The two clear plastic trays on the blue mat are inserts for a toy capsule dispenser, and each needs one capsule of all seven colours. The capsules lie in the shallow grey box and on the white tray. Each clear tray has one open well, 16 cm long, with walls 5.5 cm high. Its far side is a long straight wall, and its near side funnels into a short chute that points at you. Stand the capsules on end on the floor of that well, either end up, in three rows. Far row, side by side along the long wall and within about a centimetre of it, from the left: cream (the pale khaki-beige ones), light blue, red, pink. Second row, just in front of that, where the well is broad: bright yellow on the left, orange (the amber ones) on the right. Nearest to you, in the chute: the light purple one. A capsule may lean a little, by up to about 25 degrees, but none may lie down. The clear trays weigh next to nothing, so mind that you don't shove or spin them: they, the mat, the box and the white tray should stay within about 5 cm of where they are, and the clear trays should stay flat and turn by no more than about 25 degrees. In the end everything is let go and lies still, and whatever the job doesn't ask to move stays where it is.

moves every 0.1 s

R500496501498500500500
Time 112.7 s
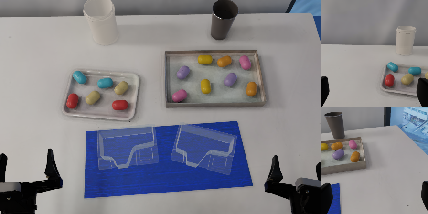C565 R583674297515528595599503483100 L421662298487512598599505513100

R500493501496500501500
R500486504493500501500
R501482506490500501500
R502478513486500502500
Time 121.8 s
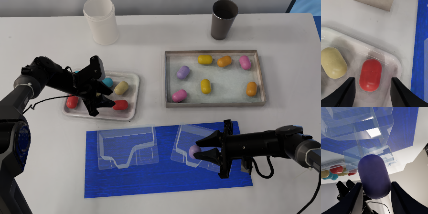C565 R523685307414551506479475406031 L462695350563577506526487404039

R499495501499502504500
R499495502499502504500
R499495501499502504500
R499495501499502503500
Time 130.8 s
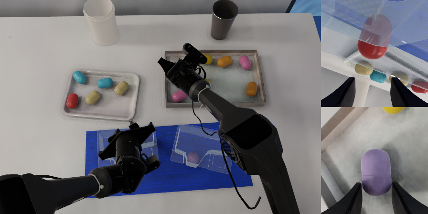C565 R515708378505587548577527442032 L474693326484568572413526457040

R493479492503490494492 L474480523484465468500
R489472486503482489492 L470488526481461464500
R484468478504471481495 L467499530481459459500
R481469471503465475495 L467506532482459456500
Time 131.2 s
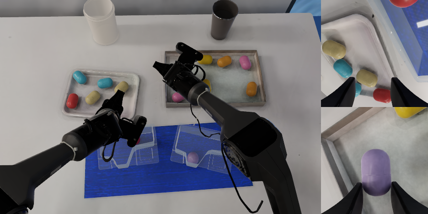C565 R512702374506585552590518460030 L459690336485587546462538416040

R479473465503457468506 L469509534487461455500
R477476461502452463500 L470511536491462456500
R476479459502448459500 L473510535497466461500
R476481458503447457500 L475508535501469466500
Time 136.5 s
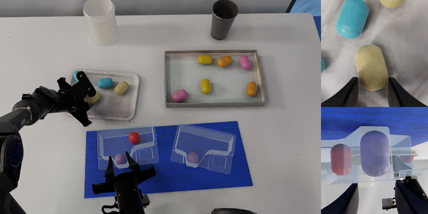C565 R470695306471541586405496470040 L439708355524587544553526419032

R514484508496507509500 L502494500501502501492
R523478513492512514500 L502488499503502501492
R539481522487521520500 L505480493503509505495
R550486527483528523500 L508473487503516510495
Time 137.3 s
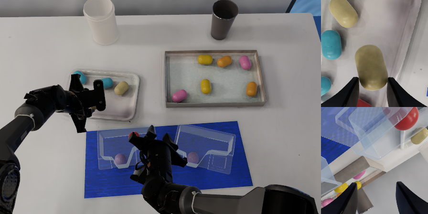C565 R500688323498560580421450535043 L447695344514592537504536407031

R568498532485550538500 L515462463505543547500
R566499530487550538500 L512461465508542550500
R564502529490551538500 L509464469514540551500
R562503529492552538500 L507468469517539551500
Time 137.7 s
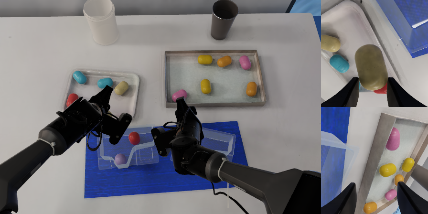C565 R523689334515573567478437574045 L454684333485588546440529426031

R560505530495553537500 L505476473520538548500
R557506531497553537500 L505482477521536545500
R555505532500554537500 L504491483519533540500
R554506533501554536500 L504498487517530535500
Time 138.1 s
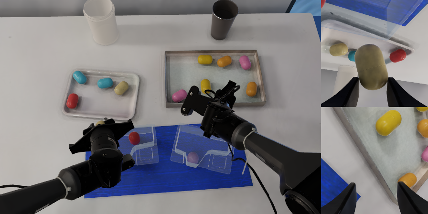C565 R546691344523583551548445568045 L458681324473566570407501463031

R551507533503552534500 L504502492514524529500
R550508532504551532500 L503506494511521525500
R543507530505545528500 L502505497508515519500
R539507528506540525500 L501503498506511515500
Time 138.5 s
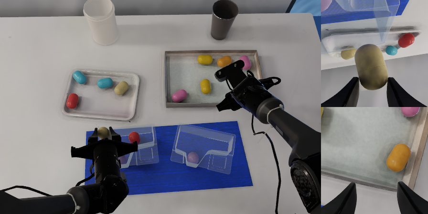C565 R563695353522589540590466526045 L459685321476553581403479486031

R531506525506533521500 L500499500505506509500
R525505522506528518500 L498496502504502505500
R517502518505520513500 L497495503504500503500
R511500515504515510500 L497495503503500502500
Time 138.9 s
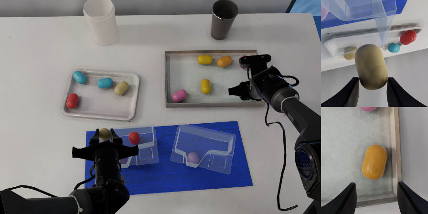C565 R572698358519591537598480498045 L460686320477551583404475489031

R504498511504508507500 L497495502503500502500
R500497509503504504500 L497495502503500502500
R498496507503501503500 L497495502502500502500
R498496506503501502500 L498497501
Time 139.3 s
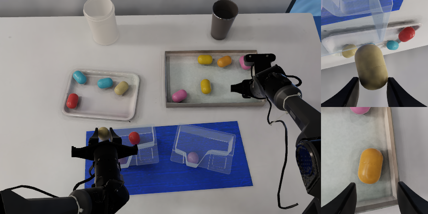C565 R574699359518591537598484492045 L459685321476549584404474488031

R498495506503501502500 L499498501
R497496506502501502500
R498496505
R499497504
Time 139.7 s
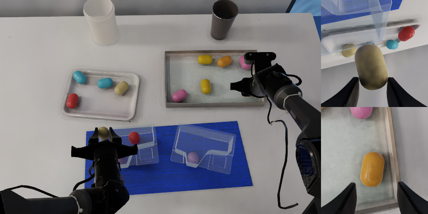C565 R573698361517591538599486490045 L459684321476549584404473488031

R500499502
hold
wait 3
L501503500
L501506501500500501500
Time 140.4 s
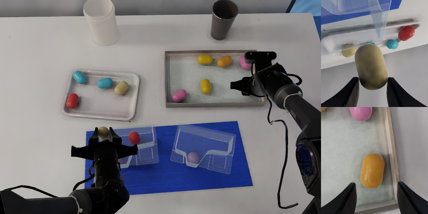C565 R573698361516591538599486490045 L459684321476548584404473489031

R499506500 L500513501
R497512501 L499520501
R497518500 L498524501
R498523499 L499526500
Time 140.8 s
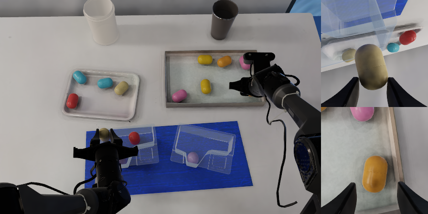C565 R573700362516591539599487489045 L459688321476547585405472489031

R499523497 L500524500
R499522496 L501522499
R499517496 L501517499
R499513496 L500514498
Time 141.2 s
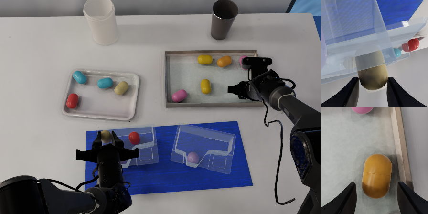C565 R573707362516591539599487489045 L459694322476547585405472488031

R498508496 L500510498
R498505496 L499508498
R498504496 L499507498
R499504496 L500507498
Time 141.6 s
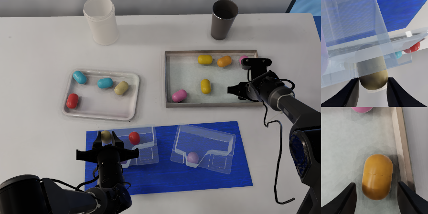C565 R573708362516591539599487489045 L459695322476547585405472488031

R499504496 L500507498499499500514
R499503496 L500507498499499500508
R499502497500500499495 L500505499
R499501499500500500495 L500502499
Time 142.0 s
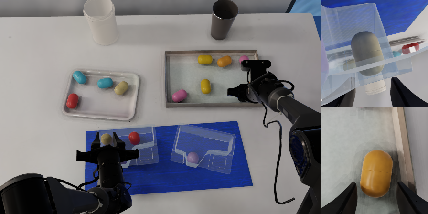C565 R573709361517591538598486489042 L459696321475547585405472488039

R499499500500500500492 L500495499500500497500
R500499500500500500492 L500489500502499494500
R499493500501499500492 L499481503504495486500
R498488499502498499492 L497475506506490480500
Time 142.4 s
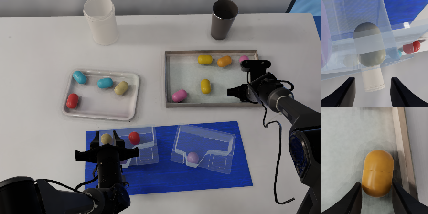C565 R573708361517591538598486489032 L459692322477547585403480485039

R490478495503490496492 L494474511507483471500
R482468491503483492492 L492474515508476465500
R470466486502472485495 L491481521509468458500
R463468482500464480495 L489486524510462454500
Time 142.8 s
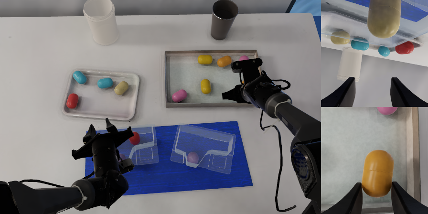C565 R567701359516589543598480504031 L456686326473548583408512463039

R456474477497456474506 L487494527511458451506
R451478474496450470500 L487501529512455451506
R447480472496446466500 L487506530513454451500
R446481471497445464500 L487507530514453452500
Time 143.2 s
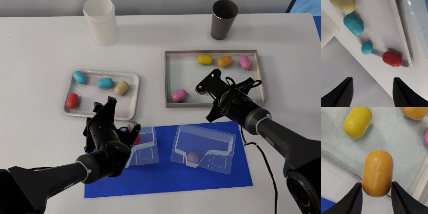C565 R548694350516585551565452559031 L451686337459556572463562431045

R446481471499445463500 L487507530516453452500
R446480471501445463500 L488506530517453453500
R445479472504446462500 L488507531519452454500
R445479472506447461500 L489507532520452455500
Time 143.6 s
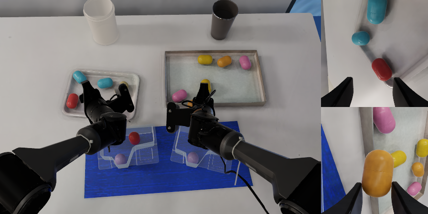C565 R527689340512578561494439579031 L445689347453565560534576445045

R444480472508448460500 L489508532521452455500
R443481472510449459500 L489509533522451456500
R441482473512451458500 L489509534522451457500
R439483474515452457500 L490509535523450457500
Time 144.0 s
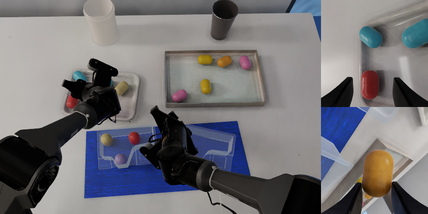C565 R506685329503567574428450548031 L440692357454573551583555496045

R439486474517456458500 L490508534523452459500
R440488475518459459500 L491507533522453461500
R445491478519465463500 L493506530520459465500
R450493480519470467500 L494504527518463469500
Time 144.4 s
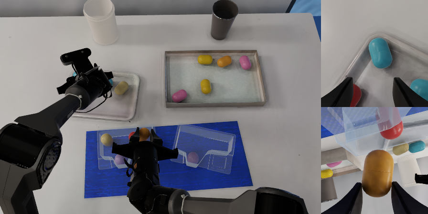C565 R486684319490554584401484499031 L435696366459579545585516550045

R459496485517477472500 L496503523515470475500
R466498488515482476500 L498501522513475479500
R476499492512488482500 L499500517510481484500
R483498495510491487500 L500498514508486487500
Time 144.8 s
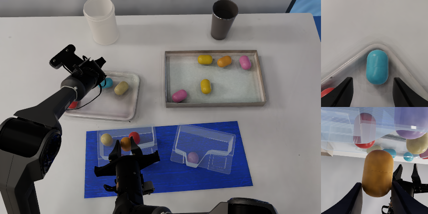C565 R475686314483545587404511476031 L433698371462582544569493572045

R492496499507496492500 L502497509506492492500
R497494502505499496500 L503496507504496495500
R500493503503501499500 L504495506503499497500
R500493504503501499500 L504495506502500498500
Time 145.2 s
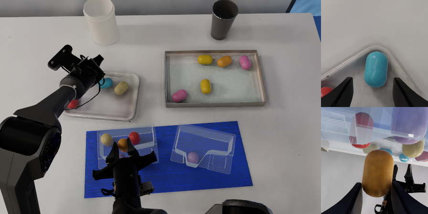C565 R473686313482544588405515473031 L433699372463582544564488576045

R500493504 L503495505502500498500
R501493504 L503495505502500498500
R501495503 L502496504
R501497502 L502497503
